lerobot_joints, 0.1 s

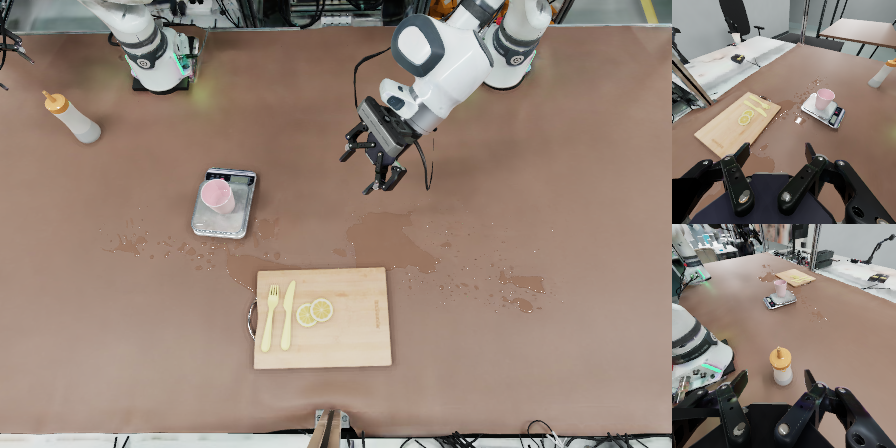R joints -13 -26 -65 -146 11 104 -132, 177 -778 217, 34 61 -71, 86 -50 -2, 85. L joints -12 10 -40 -125 -84 178 93, 478 58 248, 37 -62 -69, -85 -53 3, 85. Camera 864 34 1036, -33 -2 -94, 0 100 -2
{"right_j1.pos": -12.7, "right_j2.pos": -25.7, "right_j3.pos": -65.5, "right_j4.pos": -146.3, "right_j5.pos": 10.7, "right_j6.pos": 103.5, "right_j7.pos": -132.4, "right_grip.pos": 100, "left_j1.pos": -11.9, "left_j2.pos": 10.5, "left_j3.pos": -39.7, "left_j4.pos": -125.1, "left_j5.pos": -83.8, "left_j6.pos": 178.2, "left_j7.pos": 93.1, "left_grip.pos": 100}

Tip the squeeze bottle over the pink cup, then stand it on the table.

{"right_j1.pos": -14.2, "right_j2.pos": -27.9, "right_j3.pos": -64.7, "right_j4.pos": -147.3, "right_j5.pos": 9.8, "right_j6.pos": 102.9, "right_j7.pos": -133.2, "right_grip.pos": 100, "left_j1.pos": -11.4, "left_j2.pos": 7.8, "left_j3.pos": -40.7, "left_j4.pos": -126.6, "left_j5.pos": -88.4, "left_j6.pos": 177.6, "left_j7.pos": 98.1, "left_grip.pos": 100}
